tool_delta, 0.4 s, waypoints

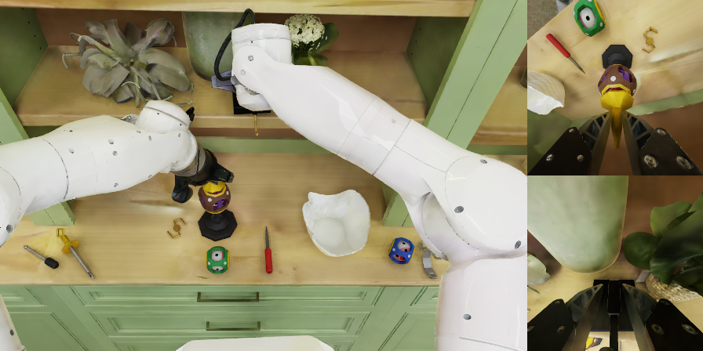R -15 513 670, -7 65 75, 99 -1 10, 32. L -99 708 598, 20 87 45, -92 0 40, 14. Camera 909, 2 76 65, 100 -2 0

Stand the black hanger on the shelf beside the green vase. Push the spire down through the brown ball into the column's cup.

R500500500500500500501 L506501509500500500486
